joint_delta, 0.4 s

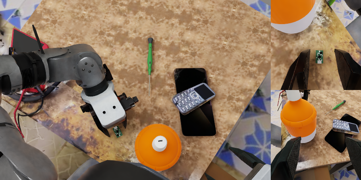R joints -4 -37 -3 -25 14 25 75, 203 -80 143, 15 89 -43, 98 -18 -2, 60. L joints -32 68 -54 4 -15 -20 -67, 154 124 49, -31 -59 -74, -90 44 2, 33. Camera 83 22 754, 23 16 -96, 58 -81 0

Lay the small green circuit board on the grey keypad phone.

R500500500500500500500499 L503497511510506486501499
